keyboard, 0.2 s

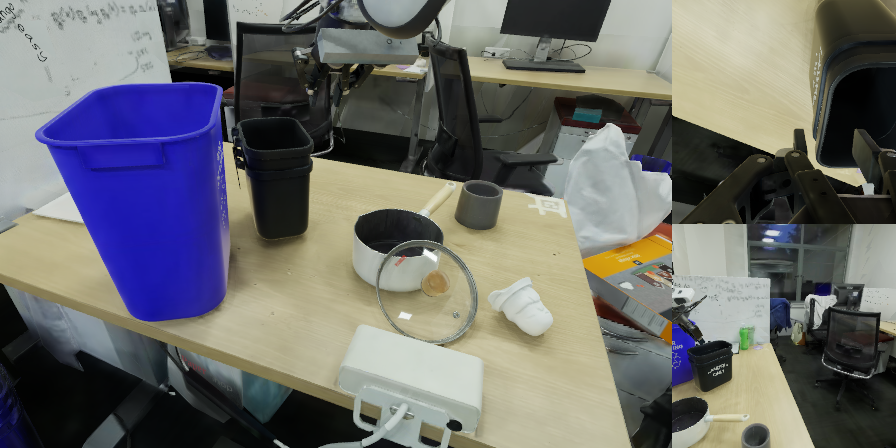R -15 176 693, -20 87 44, -95 -6 -31, 40. Camera 465, 1 53 85, 100 -2 0

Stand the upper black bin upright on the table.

> a8 f3 w4 i1
